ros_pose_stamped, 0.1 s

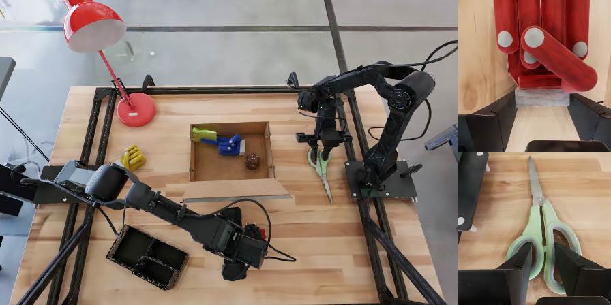R 86 -321 13, -65 -1 -76, 0 100 -1, 24. L -191 -27 14, 2 -25 -97, -100 -4 -1, 49. Camera -253 8 834, 40 -2 -92, -2 -100 1
right_pose: {position: {x: 0.0864, y: -0.3214, z: 0.0134}, orientation: {x: -0.002, y: -0.937, z: 0.005, w: 0.349}}
right_gripper: {position: 0.0242}
left_pose: {position: {x: -0.1908, y: -0.0274, z: 0.0145}, orientation: {x: 0.716, y: -0.687, z: 0.095, w: 0.082}}
left_gripper: {position: 0.0486}

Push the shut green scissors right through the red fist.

right_pose: {position: {x: 0.0859, y: -0.3217, z: 0.0184}, orientation: {x: -0.004, y: -0.936, z: 0.007, w: 0.353}}
right_gripper: {position: 0.0000}
left_pose: {position: {x: -0.1906, y: -0.0272, z: 0.0145}, orientation: {x: 0.716, y: -0.687, z: 0.094, w: 0.082}}
left_gripper: {position: 0.0053}
